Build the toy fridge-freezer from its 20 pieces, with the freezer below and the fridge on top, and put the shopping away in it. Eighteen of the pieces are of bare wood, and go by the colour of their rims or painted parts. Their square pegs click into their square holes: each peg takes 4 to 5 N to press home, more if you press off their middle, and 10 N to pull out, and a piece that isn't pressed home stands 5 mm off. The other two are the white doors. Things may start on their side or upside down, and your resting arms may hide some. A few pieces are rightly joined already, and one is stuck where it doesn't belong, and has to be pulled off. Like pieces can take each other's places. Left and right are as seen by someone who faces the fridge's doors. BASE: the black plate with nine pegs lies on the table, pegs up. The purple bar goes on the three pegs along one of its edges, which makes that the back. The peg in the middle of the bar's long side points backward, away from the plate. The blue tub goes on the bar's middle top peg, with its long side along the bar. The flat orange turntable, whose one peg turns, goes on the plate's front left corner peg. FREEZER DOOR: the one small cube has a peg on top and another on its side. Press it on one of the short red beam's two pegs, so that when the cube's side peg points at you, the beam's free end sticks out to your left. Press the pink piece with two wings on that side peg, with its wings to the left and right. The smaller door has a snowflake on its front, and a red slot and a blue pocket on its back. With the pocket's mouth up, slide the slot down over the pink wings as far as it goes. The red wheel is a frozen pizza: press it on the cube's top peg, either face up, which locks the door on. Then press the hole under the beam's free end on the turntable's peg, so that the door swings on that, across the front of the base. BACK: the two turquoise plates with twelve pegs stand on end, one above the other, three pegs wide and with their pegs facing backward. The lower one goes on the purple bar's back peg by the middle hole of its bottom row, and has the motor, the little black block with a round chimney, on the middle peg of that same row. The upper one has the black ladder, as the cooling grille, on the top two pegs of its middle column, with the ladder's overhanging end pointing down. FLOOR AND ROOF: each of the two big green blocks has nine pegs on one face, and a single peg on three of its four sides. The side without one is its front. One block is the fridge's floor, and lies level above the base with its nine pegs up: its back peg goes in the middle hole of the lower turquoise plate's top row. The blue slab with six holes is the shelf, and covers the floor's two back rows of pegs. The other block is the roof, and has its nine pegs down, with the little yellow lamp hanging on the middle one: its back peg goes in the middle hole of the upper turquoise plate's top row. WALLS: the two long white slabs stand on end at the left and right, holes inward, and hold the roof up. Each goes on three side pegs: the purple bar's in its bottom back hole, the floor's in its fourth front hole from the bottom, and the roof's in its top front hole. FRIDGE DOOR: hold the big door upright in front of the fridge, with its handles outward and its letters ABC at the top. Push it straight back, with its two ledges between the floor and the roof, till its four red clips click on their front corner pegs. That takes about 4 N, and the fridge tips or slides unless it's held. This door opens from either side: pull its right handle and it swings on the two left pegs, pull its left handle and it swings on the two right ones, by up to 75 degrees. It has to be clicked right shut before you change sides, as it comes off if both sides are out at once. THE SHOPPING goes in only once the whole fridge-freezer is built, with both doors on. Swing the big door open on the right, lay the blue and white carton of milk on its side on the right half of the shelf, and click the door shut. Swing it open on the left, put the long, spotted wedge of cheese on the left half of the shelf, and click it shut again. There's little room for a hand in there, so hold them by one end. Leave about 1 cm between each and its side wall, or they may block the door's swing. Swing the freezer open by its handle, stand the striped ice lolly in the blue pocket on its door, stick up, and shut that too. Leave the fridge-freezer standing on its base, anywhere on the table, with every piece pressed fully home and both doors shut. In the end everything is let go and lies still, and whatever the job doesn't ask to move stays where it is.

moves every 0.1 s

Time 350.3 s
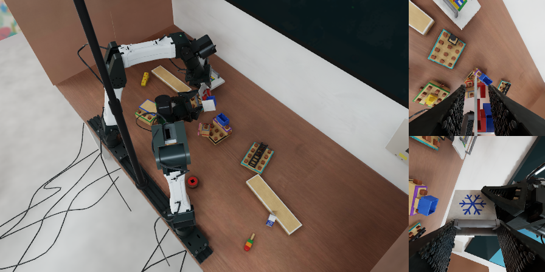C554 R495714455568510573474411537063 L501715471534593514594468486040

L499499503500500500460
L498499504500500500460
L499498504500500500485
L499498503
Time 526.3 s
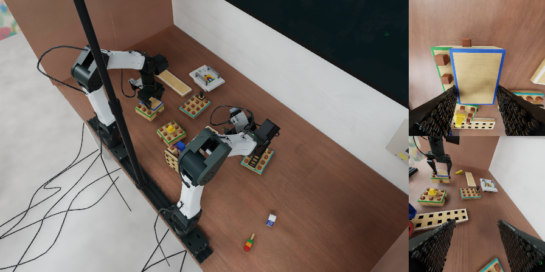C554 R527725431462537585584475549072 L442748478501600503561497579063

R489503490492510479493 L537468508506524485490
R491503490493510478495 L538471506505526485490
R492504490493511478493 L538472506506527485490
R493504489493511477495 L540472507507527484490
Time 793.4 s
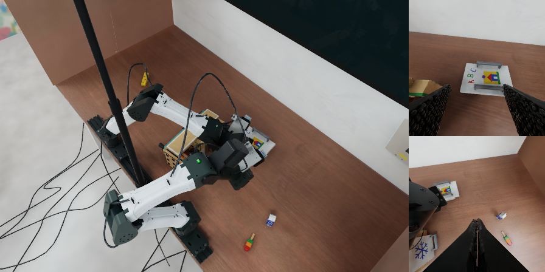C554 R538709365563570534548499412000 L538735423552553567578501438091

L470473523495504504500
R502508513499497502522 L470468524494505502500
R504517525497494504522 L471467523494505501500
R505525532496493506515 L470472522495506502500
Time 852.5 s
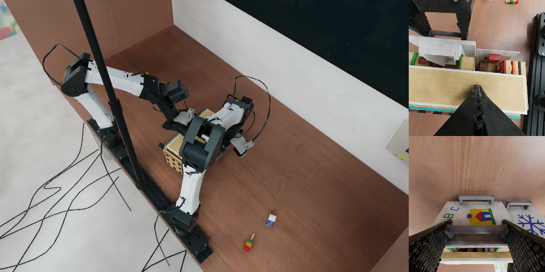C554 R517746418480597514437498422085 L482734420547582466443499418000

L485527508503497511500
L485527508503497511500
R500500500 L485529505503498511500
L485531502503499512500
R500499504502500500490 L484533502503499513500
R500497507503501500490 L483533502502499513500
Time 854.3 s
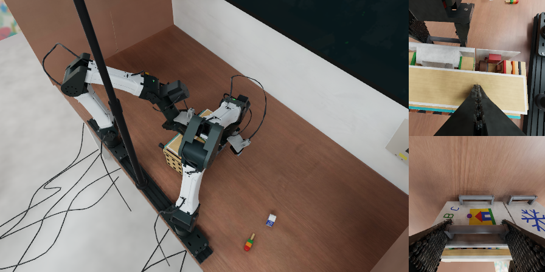C554 R514746421478596516438499422085 L482734420547582466443499418000

R474489514508495511490 L483531502503499512500
R473489516509495512490 L483531502503499512500
R473489516509495512490 L483531502503499512500
R473489515508495512490 L483531502503499512500
R480491510506496509490 L484529504503498511500
R486493507504497506490 L484528505503498511500
R491494505504498504490 L484527505503498510500
R492495505504498504490 L484528505503498511500
R495496503502498503490 L484528506503498511500
R497497501501499502490 L485528507503497511500
R500497500501499501490 L485528507503497511500
R503498499500500500490 L485528507503497511500
R505499497500500499490 L485527508503497511500
R508500496499501498490 L485527508503497511500
R509500495499501497490 L486527508503497510500
R508500495499500497490 L486527508503497510500
R507500496499500497490 L485527508503497511500
R507500496499500497490 L485527507503497511500
R507500496 L485527507503497510500
R507500496499500497490 L486527507503497510500
R507500496499500497490 L485527508503497511500
R506500496 L485527508503497511500
R506500496 L485527508503497510500
R505500496 L486527507503497510500
R505500497 L485527507503497511500
R505500496 L485527507503497511500
R505500496 L485527508503497510500
R505500496 L486527508503497510500
R505500497 L485527507503497511500
R505500497 L485527507503497511500
R505500497 L485527508503497510500
R505500497 L486527508503497510500
R505500497 L485527507503497511500
R505500497 L485527507503497511500
R505500497 L485527507503497510500
R505500497 L486527508503497510500
R505500497 L485527508503497511500
R505500497 L485527507503497511500
R504500497 L485527507503497510500
R503500497499500498514 L486527507503497510500
R502500498499500499506 L485527508503497511500
R502500498499500499505 L485527508503497511500
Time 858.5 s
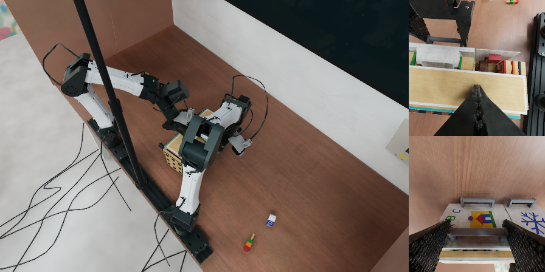C554 R516746420481597515438500422089 L482734420547581466443499418000

R497499501 L485527508503497510500
R493498503 L486527507503497510500
R492498503 L485527507503497511500
R492498503 L485527507503497511500
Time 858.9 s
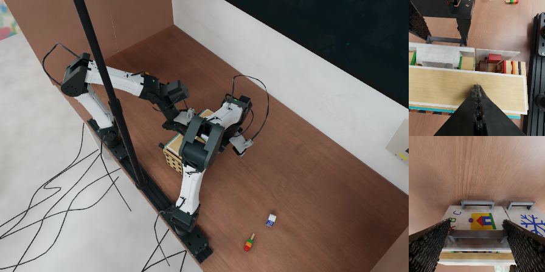C554 R517746419482597514438500422089 L482734420547581466443499418000

R492498504 L485527508503497510500
R492498504 L486527508503497510500
R492498504 L485527507503497511500
R492498504 L485527507503497511500
R492498504 L485527507503497510500
R492498504 L486527508503497510500
R492498504 L485527508503497511500
R494498503 L485527507503497511500
R496498502 L485527507503497510500
R497499502 L486527507503497510500
R497499502 L485527508503497511500
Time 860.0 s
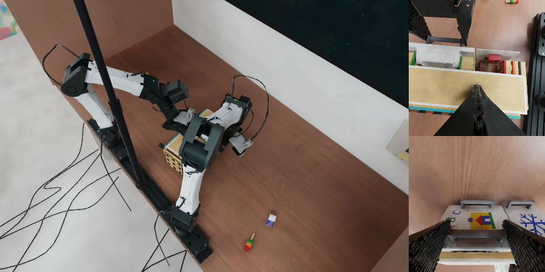C554 R517746419481597514438499422089 L482734420547581466443499418000

R497499502 L485527508503497511500
R497499502 L485527507503497510500
R497499502 L486527507503497510500
R497499502 L485527507503497511500
R497499502 L485527508503497511500
R497499502 L485527508503497510500
R498499502 L486527507503497510500
R498499502 L485527507503497511500
L485527507503497511500
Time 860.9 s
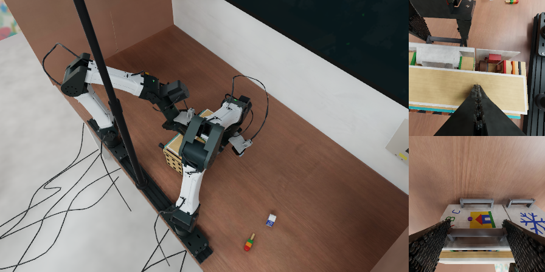C554 R516746419480597515437499422089 L482734420547581466443499418000

L485527508503497511500
L486527508503497510500
L486527508503497510500
R501494500 L489513507503498507500
R502488500501500499500 L493500507502498504500
R504482501 L498486507502499499500
R506479502503500498500 L503473506501499495500
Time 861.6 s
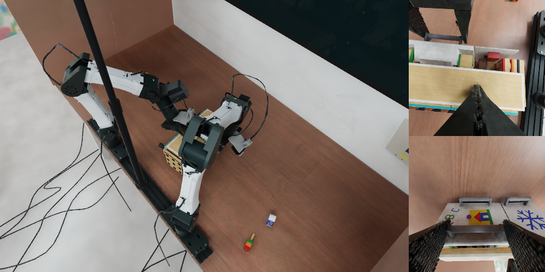C554 R515744419479597514437498422089 L480734420545583467443497418000

R507474500503499497500 L504465509501497495500
R508471498503497496500 L506459512501495495500
R509475492502490492500 L511466515500489498514
R511480486502484488500 L516478516500483502510
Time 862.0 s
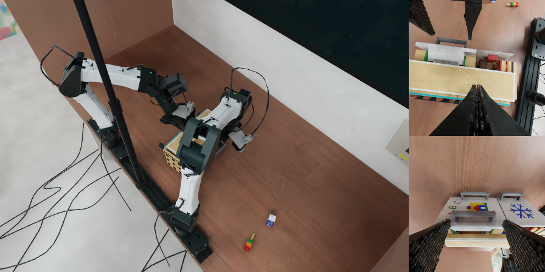C554 R515736418481597515440500420089 L481726422546583469448497415008

R512485484502479485500 L518486519499478506515
R513488482500477483500 L518492520499476508508
R513492478499476483500 L518493520499475508514
R512496475497476483500 L518491520499474508510
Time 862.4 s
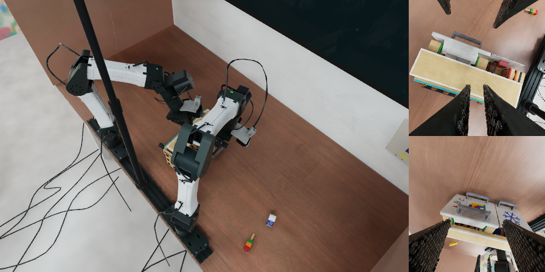C554 R518729414492598517458512410089 L485725427543588478468492406026

R513497474496476483500 L518491522499473508514
R515497475497477482500 L519491523499473507510
R516496475497477482500 L519491523499473507515
R516496475497476482500 L518492522499473507510
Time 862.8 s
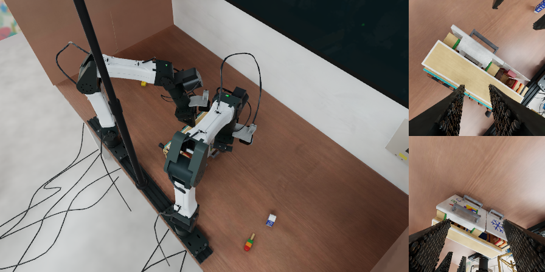C554 R520726408503598517481518403089 L490724431537592486493488401045

R517496476496476482500 L518492522499473507514
R517496476496477481500 L517492523499473508510
R517496477496477481500 L517492523500473508515
R517495476496477481500 L518493524500473507510
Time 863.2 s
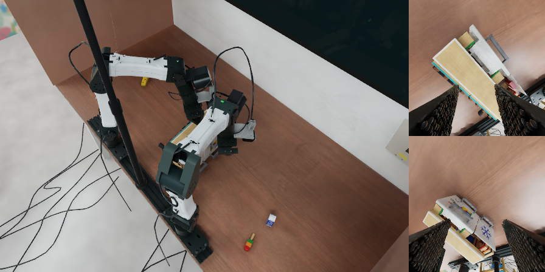C554 R523722403515596522507521402089 L494724435528596492518486403064

R517495476495477482500 L518493525500473507514
R517496476495477482500 L517494525500473507510
R516496477495477482500 L517494525500473507513
R515497477495477482500 L516494524500473507509
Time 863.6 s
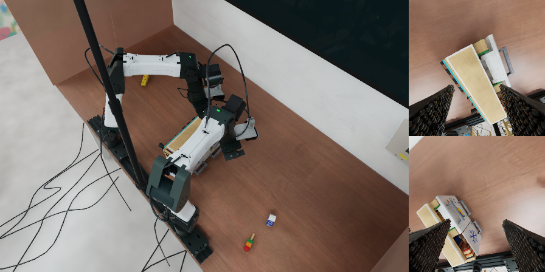C554 R526718398525593527528520406089 L498723439519598496540488409080

R515496478495476482500 L516495524501473507500
R514497479494476482500 L516495524501473507500
R513497479494476482500 L516497524501473507500
R512498481494477484500 L516498524501474506500
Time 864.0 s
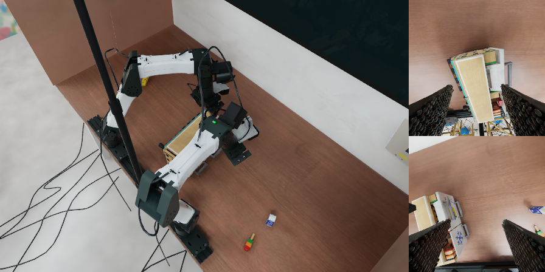C554 R530713391536587535553512416089 L504723444508600498564494424084

R509502485494483488500 L512499520501480504500
R507504491495485492500 L507503515502486502500
R506506494495488494500 L503505512502491501500
R506505495496490495500 L501506511502493501500
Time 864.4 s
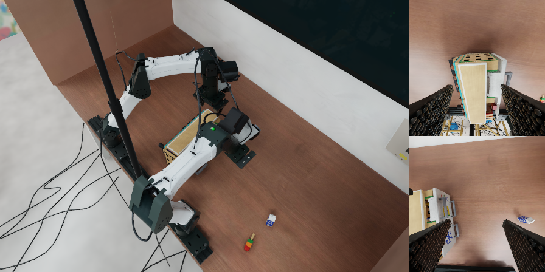C554 R532711389540584538564505423089 L506724447505600498573496432084

R505505495497491495500 L500508510502495502500
R505504495498492495500 L500511511502495503500
R505505495498492496500 L500513511501495503500
R505505496497493497500 L500513511501496503500
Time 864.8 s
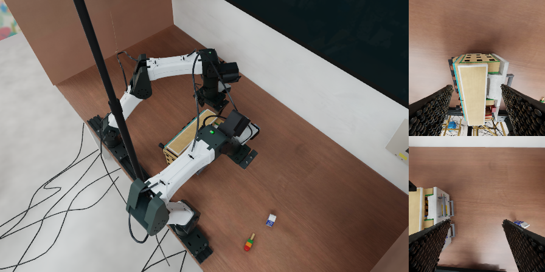C554 R533709387541581541569501428089 L506725447503600498575497434084

R504507497497494498500 L499510510501496502500
R503508498498496499500 L499508509502497502500
R503508499498498500500 L498507508502498502500
R503509499 L499505508502498502500
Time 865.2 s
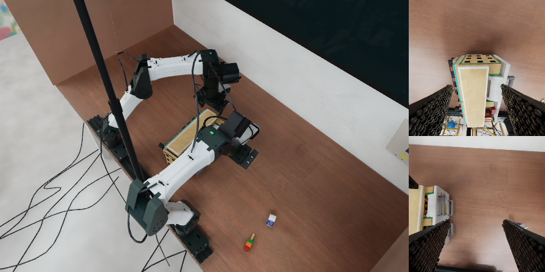C554 R533709387541581542571500430089 L506726447503600498576497435084

R503509499 L499505508
R503509499 L499505508
R503509499 L499504508
R503509499 L499503508
R503509499 L499503508
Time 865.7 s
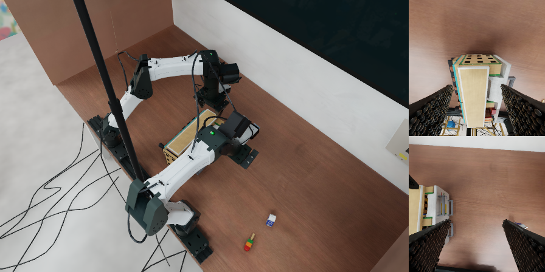C554 R533709387541581542572500430089 L506727447502600498576497435084

R503509499 L499503508
R502507499 L499503508
R501505499 L499503507
R501503500 L499502507
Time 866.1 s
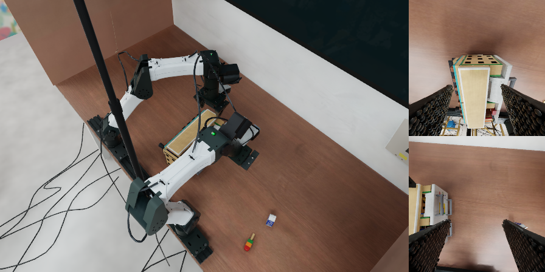C554 R534710387541582541572499430089 L506727448502600499576498436084

R501503500 L499502507
R501503500 L499502507
R501503500 L499502507
R501503500 L499502507
R501503500 L499502505
R501503500 L500501503
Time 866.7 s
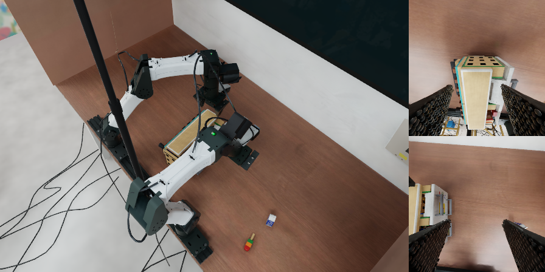C554 R534710387541582541572499430089 L506728449501600500577499436084

R501503500
R500502500
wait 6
L502504501
L503511502
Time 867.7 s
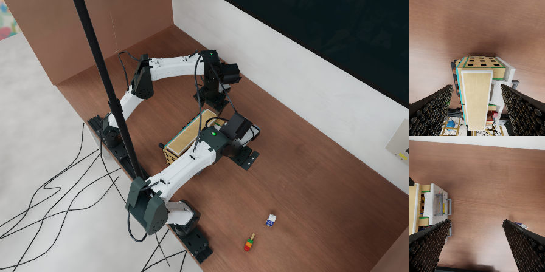C554 R534711387540582541572499430089 L507728450502600500577499437084

L502515502
L497517500499500501500
L496516499
L496514498
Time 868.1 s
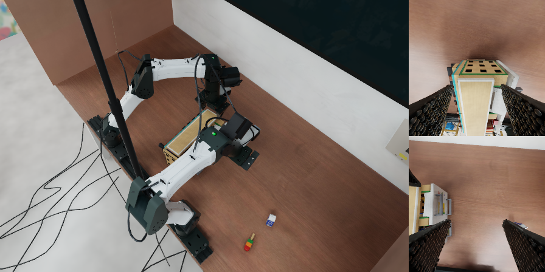C554 R534711387540582541572499430089 L507733450502600500578499437084

L496507498
L496505497
L497504495
L498505496
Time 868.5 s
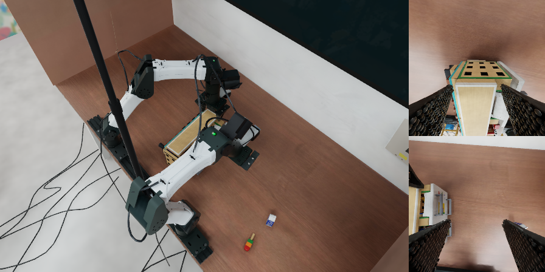C554 R534711387540582541572499430089 L507736450501600500578499437084

L497505496
L497504496499501500500
L496501496
L497499496
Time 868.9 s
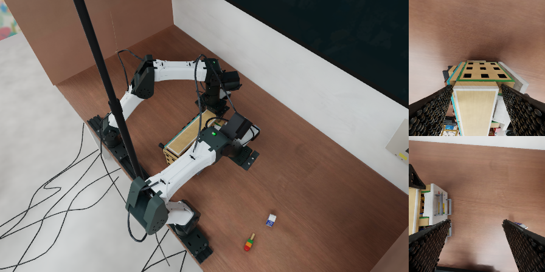C554 R534711387540582541572499430089 L507738450501600500578499437084

L497499496
L497499496
L497499496
L497499496
L497499496
